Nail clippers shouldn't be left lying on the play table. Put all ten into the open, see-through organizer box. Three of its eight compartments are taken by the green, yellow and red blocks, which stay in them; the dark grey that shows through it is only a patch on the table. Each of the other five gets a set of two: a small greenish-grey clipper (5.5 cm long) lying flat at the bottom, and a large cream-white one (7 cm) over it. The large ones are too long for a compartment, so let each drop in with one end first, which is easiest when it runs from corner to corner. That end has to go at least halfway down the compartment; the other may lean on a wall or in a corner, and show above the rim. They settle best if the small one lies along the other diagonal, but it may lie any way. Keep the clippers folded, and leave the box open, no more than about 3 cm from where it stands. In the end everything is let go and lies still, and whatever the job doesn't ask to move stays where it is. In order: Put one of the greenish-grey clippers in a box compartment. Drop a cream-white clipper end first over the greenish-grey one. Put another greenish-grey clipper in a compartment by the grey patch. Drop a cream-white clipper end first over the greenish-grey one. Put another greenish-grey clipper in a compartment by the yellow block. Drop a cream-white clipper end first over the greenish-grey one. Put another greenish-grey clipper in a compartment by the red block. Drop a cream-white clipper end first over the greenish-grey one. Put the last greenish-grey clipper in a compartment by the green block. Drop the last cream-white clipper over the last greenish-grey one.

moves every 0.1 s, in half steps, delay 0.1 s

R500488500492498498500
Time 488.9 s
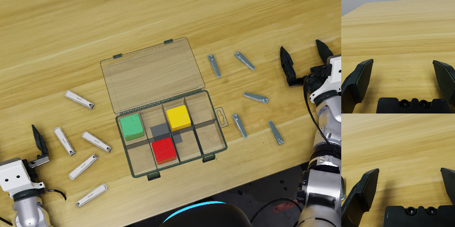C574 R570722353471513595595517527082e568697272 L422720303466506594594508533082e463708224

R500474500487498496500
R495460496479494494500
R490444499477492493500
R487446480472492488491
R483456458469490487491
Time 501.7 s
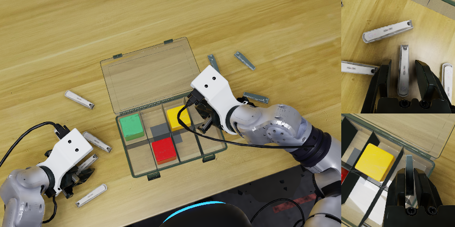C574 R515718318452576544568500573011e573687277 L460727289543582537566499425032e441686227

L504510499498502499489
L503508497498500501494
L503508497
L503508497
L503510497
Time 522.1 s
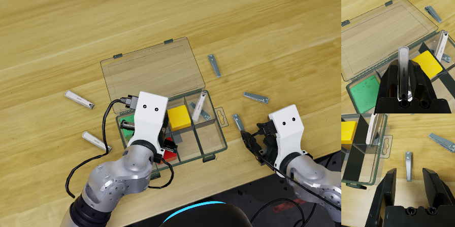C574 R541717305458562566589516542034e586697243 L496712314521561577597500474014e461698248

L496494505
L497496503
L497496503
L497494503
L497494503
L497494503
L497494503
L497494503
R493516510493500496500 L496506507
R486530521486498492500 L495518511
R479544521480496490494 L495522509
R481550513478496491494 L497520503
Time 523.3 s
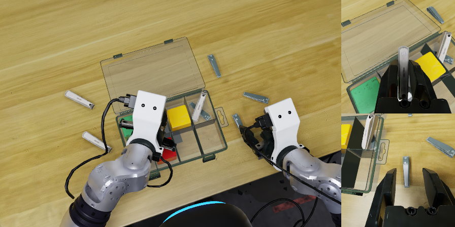C574 R540719309460565565590514542033e585697247 L496714315521560577597499475014e461698248

R485544510481496494500 L498510501
R485536508485496495500 L498506501
R488526505490498497500 L498504501502500501514
R491520502492498498500 L498502501502500501510
R494514500 L498500501500500500508
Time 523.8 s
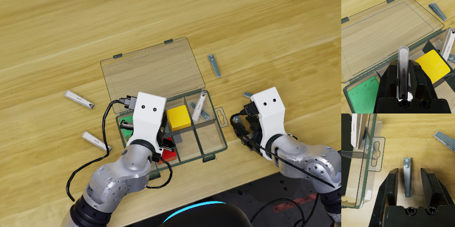C574 R537726311461573556590515541029e582698254 L496716315520560578597500475019e460699247

R494510500
R495510496498498499488 L500478500
R497508495498498499488 L498456499
R494508492496496499476 L493458496498512499500
R494508492496496499482 L488472492496526501500
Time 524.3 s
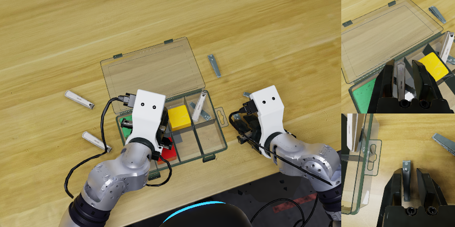C574 R537727313462573557590515541015e581698255 L495712315521560577597500474024e460697248

R494506492496498499490 L481488488495536503500
R496504493496498499490 L485494487494542500500
R493494494496498499490 L481498488493542502500
R493486494 L480498490493542502500
R495474496499496502490 L480498490495542503500
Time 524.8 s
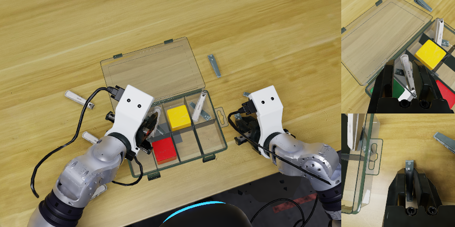C574 R537727312463573557590514541011e581698255 L492710312538564567587500451024e451689247

R494464500 L479500492495542503500
R492458500507498504490 L478498491494542505500
R488456499507498504490 L473498492494542507500
R487456496509494505490 L471500491496540507505
R483456495510492503490 L471502491496540507505
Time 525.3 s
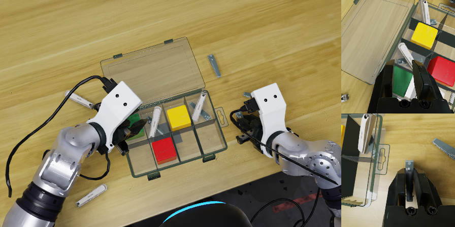C574 R537721312462573557590515541011e582697257 L487710309557568546564498424025e445679247

R479460494510490501490 L471500491495540509500
R476466491508488500490 L469498493497540512500
R476474489506486500490 L467500492496538513500
R474480488504484499490 L469502491495540515500
R473486486505484497490 L469502491497538516500
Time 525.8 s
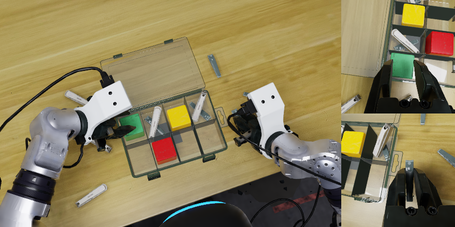C574 R534714311458569559587512548011e582695259 L482711307563574524537498407028e446674251

R473492486505484497490 L469502493497538518500
R475494486505484497490 L469500493499538518505
R476494489505484497490 L469500493498538520505
R474496488504486495490 L467500492500536521500
R474498488504486495490 L469500493502536521500
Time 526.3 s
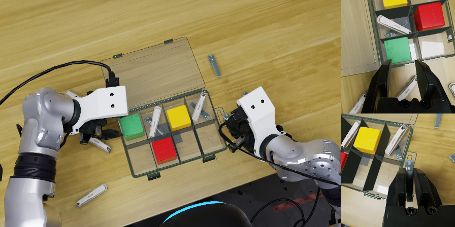C574 R529713308454569556582509556011e582695261 L477712304557582503508498400032e451671257

R475498486504486495490 L469500493504534522500
R475500484503484497490 L469500493503534524500
R475498486503484497490 L471500491506534523500
R474498488505484497490e499492512 L474504490506534523500
R474498488505484497490e500490513 L472506490506534523505
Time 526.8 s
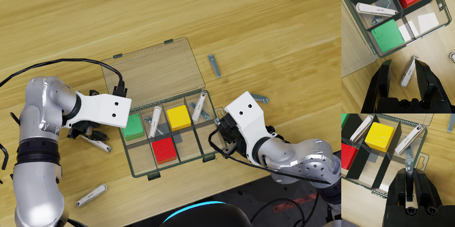C574 R525713306451569553577505564011e580695263 L472712302540591491480499402032e456666262

R476498489505486497490 L475500495506532521505
R481496492502490499490 L482498499506522514500
R483496493502490499490 L483498501507518512500
R483498493502490499490 L483496501510518515500
R483498493503490497490 L482494503512520516500
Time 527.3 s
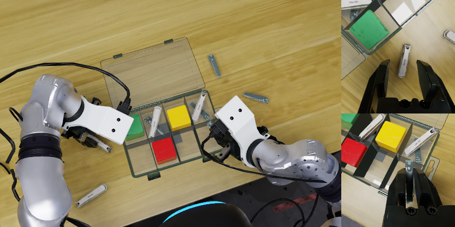C574 R522713304449569551572502570010e580693265 L468714300526596486459498409037e457664263

R483498493505490497490 L483496501510520515500
R483498493504490499490 L485498502511518514500
R487498494502494499490 L486494504510510509500
R490496497 L492492506507504504500
R492496498 L498492508
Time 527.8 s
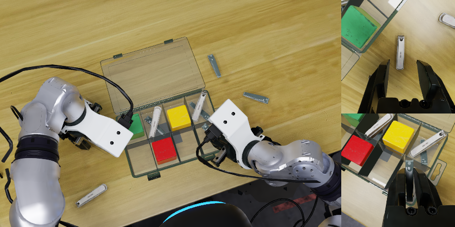C574 R520713303447569549568500573010e579694266 L465715298515598488448498415037e455662261

R495498496 L497492510
R494498498 L497492510
R494496498 L497492510
R496496499 L497492510
R494496498 L497492510
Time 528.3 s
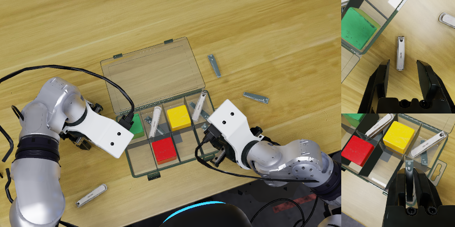C574 R519713303448569550568500573010e579694266 L465715298515598488446498416037e455662261

R496498499 L497492510
R496498499 L495492509
R496498499 L496492507
R496496499 L498492508
R496496499 L498492506
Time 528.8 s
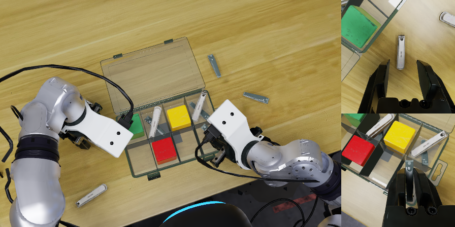C574 R519713303447569549568500573010e579694266 L465715299515598489447499415037e456662261

R496496501 L498492506
R496498499 L498494506
R496498499 L498494506
R496496501 L498494506
R496496501 L498494506
R496496499 L498494506
R496498499 L498494506
R496498499 L499494504
R496498499 L499494504
R496498499 L499496504
R496498499 L499496504
R496498499 L499496504
R495510503 L502520501
R493522504 L505544497
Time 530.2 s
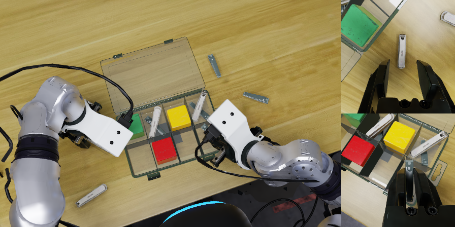C574 R519713303447569549568500573010e579694266 L465714299515598490447499415037e456662261

R494528505 L506556493499498502495
R496526505 L506554493499498502495
R497516503 L505544497
R497510503 L502538499
R496504501 L502526501
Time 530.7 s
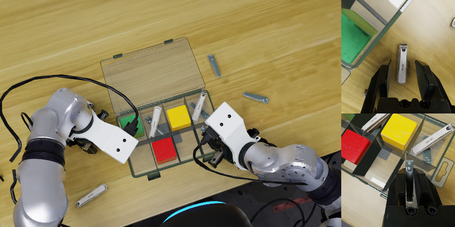C574 R519718303447570549568500573010e578696264 L467725298515598490447499415033e456666262

R496502501 L498520501
R496500501501500502514 L498514501
R496500501501500502508 L498512501
R496498499501500502505 L498508499500498500489
R494498498 L498508499500498500489
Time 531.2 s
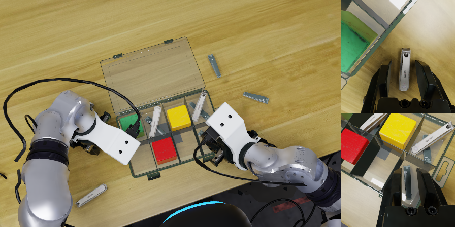C574 R519719304447569550568500573019e578697263 L467728298515598490447500415030e457668262

R494498498 L497508497500498500494
R494498498 L497508497
R494498498 L497508495
R494498498 L497508497
R496492499 L497508495498498501478
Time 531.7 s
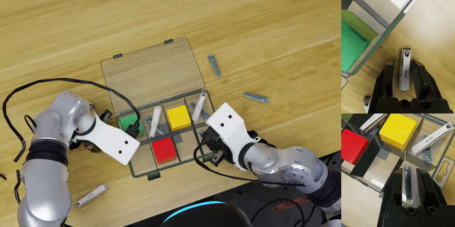C574 R519719303447569550569500573018e578697263 L467728298515598491447501415023e456668262

R496486499 L497508495498498501478
R496478499 L501506498498498499488
R494472498 L501506498498498499488
R500470500500496500500 L501480498498498499488
R504472501500494500500 L501456496499496498490
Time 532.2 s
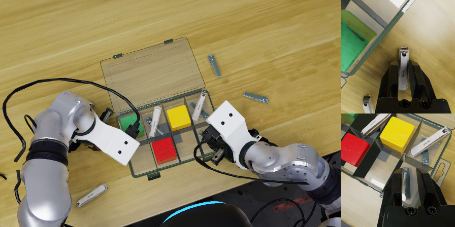C574 R519716304447569550569500573018e578695264 L466728298514599490447499415013e456668262

R513478506500492500500 L503448497493488488490
R517484511498492499500e524470505 L508454500490480478490
R523488515500492500500e527468502 L509456505488472471490
R523490519500494500500 L505454504489468467490
R520490518499492502504 L507450504493466467490
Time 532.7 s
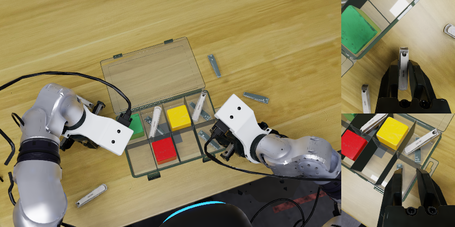C574 R523713305446570546564500577018e582690265 L467719297525596486458498409013e455665261

R522490519502494501500 L507450504495464467490
R525492520502494501505 L508448502495464469490
R525494520502494501500 L513448504495466469490
R525492522502494501500 L522452502493466469490
R525494522502494501500 L530454503493466469490
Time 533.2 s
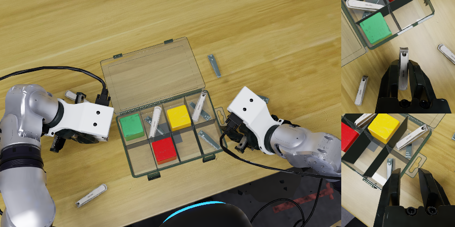C574 R528713307443571541560501580023e586685264 L468709298548587491482500402013e452663258

R525494522502492501500 L544460507496464470490
R527494523502492501500 L552466509498462470490
R525494522502494499500 L560474509502462473490
R525496520501494498500 L564480511503462476490e482474470
R525498520500494500506 L566484509504460478490
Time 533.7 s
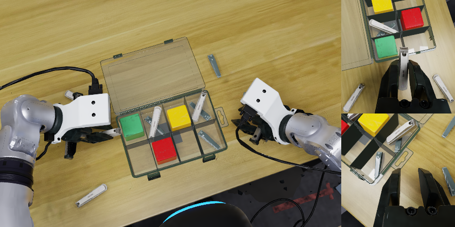C574 R534713311442572538555501584023e589680263 L476703299564576506510499401013e446659252

R527500521500494500506 L565492507502460480490
R525500520502494501505 L563498504501458482490
R527500521502492499500 L565494507503458482490
R527500521502492499500 L567490507506458485490
R527500521501494498500 L566488509506458485490
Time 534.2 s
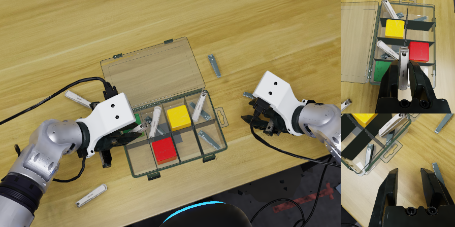C574 R539714313440573533550502587030e591677262 L488702300567568529540499408013e443655247

R527498521502494499500 L567490507505458489490
R527498521502494499500 L564490509505456489490
R527498521502492499505 L565492505505456491490
R527500521502492499505 L565492505505456491490
R527500523502494499500 L563492506504456493490
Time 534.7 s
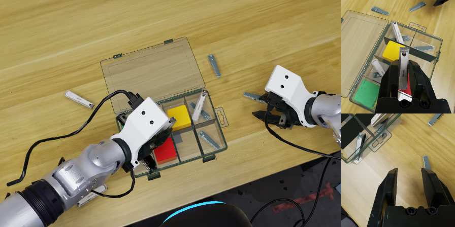C574 R544715316438573529544502590033e591676263 L502702302558563552567500426013e445657249

R527500521502494499500 L562490508504456495490e533538550
R527500521502494499500 L560490509504454495490e544546555
R525502520502494499500 L553488510504456495490
R518498516 L532482512506468495490
R514498515502496499500 L524490511503470497490
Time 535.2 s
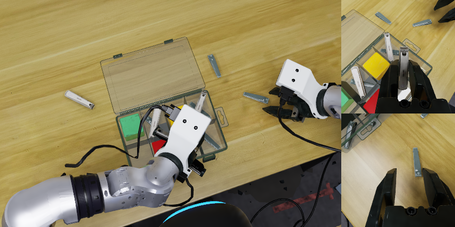C574 R549716319438574526540502592034e590676264 L515703303542561567585500447013e452663259

R513498512 L520498510503472497490
R513498514 L527502506501476496490e541548523
R511498512502498501500 L516498511503476497490e531546513
R507494511 L514492510505484497490
R505494510 L507490512507486498490
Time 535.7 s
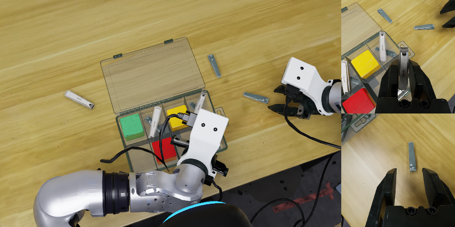C574 R552717320438575524537501593034e589676265 L521705303529562573593499463013e461671264

R505494510 L503498509505486497490
R505494512502498501500 L508504507503486497490e519536499
R507494512 L507508506503486497490e521540498
R505496510 L504500507505490497490
R502494507 L501490511507494498490
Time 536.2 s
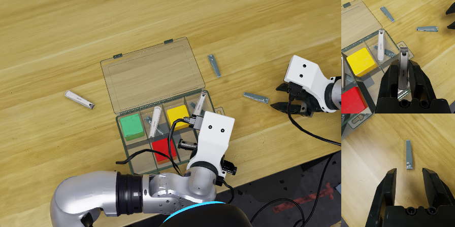C574 R554718321438575523536501593034e588676266 L522707303521561576596500473013e466677265

R498492506 L502490507
R498492506 L501492504
R498492508 L501492502
R500492506 L501492502
R498492506 L501492502
R498492506 L501492502
R500492506 L501492502
R500492506 L501492502
